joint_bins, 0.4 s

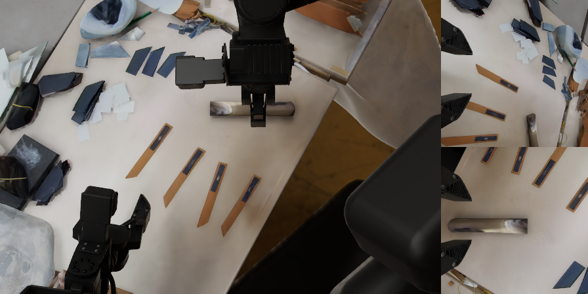R joints -82 -23 97 -88 -137 72 -55, 358 -58 92, -4 -4 -100, 78 -62 0, 56. L joints -70 89 -102 -129 63 24 -2, 359 235 105, 43 -48 -77, -74 -67 0, 55. Camera 147 192 1205, 16 -13 -98, -62 -79 0

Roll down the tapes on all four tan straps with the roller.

done
